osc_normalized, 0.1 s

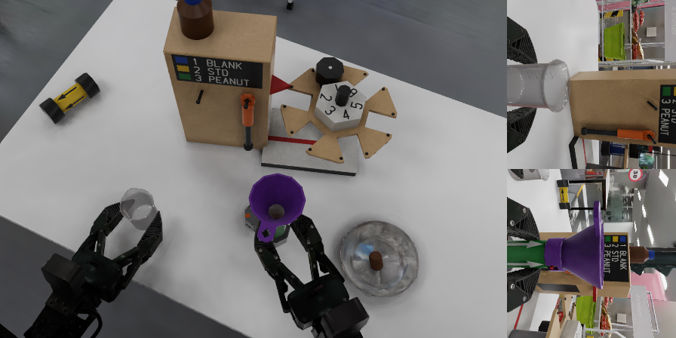R 399 77 133, 64 77 -3, 77 -64 2, 32. L 350 301 33, 98 1 -19, 0 -100 -1, 49. Camera 158 -4 826, 39 19 -90, 43 -90 0

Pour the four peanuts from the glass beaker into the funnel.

[0.000, 0.000, 0.000, 0.000, 0.000, 0.000, 0.58, -0.002, 0.000, -0.019, 0.000, 0.000, 0.000, 0.19]
